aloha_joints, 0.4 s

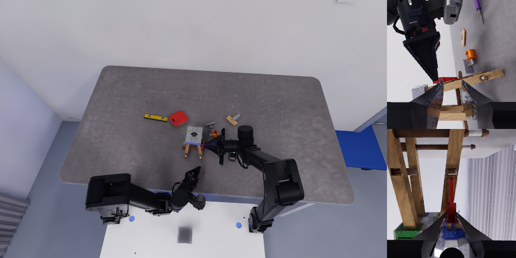R joints 12 95 41 20 -71 147, 299 -73 133, 6 98 -19, -100 7 1, 9. L joints -79 101 30 57 -51 83, 193 -46 112, 86 -48 -17, -12 13 -98, 20. Camera -108 -41 973, 50 3 -86, 5 -100 0
[-1.383, 1.771, 0.519, 0.994, -0.890, 1.441, 0.23, 0.207, 1.661, 0.717, 0.346, -1.237, 2.559, 0.10]

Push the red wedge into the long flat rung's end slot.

[-1.383, 1.771, 0.519, 0.994, -0.890, 1.441, 0.23, 0.206, 1.687, 0.700, 0.386, -1.238, 2.556, 0.00]
